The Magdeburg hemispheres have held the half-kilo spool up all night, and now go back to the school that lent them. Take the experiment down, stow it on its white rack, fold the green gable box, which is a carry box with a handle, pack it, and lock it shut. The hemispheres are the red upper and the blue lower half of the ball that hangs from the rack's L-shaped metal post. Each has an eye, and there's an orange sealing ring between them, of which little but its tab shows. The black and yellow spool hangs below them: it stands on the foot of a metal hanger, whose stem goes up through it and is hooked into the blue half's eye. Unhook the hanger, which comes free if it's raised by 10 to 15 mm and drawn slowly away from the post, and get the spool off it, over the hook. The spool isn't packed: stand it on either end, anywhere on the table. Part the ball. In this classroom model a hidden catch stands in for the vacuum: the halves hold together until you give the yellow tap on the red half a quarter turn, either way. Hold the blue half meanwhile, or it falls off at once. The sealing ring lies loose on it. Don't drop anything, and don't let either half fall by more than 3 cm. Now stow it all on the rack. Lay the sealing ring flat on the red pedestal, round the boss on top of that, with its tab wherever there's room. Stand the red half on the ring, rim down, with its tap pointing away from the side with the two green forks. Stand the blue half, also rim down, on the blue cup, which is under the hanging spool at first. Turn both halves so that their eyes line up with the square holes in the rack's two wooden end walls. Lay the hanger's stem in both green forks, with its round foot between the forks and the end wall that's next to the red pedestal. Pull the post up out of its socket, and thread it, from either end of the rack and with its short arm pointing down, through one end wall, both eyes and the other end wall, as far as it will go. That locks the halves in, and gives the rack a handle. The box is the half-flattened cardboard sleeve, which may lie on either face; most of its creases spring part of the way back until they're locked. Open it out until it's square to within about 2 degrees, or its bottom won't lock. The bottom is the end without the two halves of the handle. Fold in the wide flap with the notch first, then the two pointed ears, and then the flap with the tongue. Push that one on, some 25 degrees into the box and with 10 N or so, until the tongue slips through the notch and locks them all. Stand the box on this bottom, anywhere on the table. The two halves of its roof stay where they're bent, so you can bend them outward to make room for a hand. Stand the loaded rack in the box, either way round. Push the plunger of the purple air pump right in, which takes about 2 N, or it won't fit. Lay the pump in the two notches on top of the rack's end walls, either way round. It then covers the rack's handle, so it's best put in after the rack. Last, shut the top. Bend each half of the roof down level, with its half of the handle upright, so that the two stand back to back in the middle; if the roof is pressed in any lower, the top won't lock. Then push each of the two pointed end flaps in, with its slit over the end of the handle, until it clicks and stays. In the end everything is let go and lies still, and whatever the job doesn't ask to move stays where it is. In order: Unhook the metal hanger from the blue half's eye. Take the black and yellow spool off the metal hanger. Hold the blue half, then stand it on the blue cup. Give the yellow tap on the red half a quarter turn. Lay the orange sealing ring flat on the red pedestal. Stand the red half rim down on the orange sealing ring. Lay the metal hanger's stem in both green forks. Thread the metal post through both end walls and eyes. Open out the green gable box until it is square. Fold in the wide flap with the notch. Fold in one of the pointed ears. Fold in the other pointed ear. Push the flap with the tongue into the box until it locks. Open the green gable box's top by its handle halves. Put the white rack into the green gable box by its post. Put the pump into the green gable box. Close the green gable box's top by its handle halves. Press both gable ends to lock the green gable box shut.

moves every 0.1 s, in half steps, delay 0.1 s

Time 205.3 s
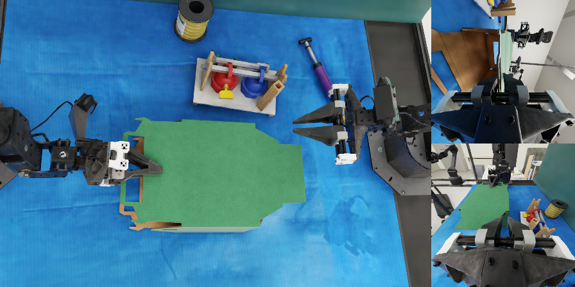C568 R575682319404527494493497600009 L511691299598521504521402500003

R485500439494504498510
R485502433494500498506
R487506429496500498511
R487508429496504498511
R491506439498502498506
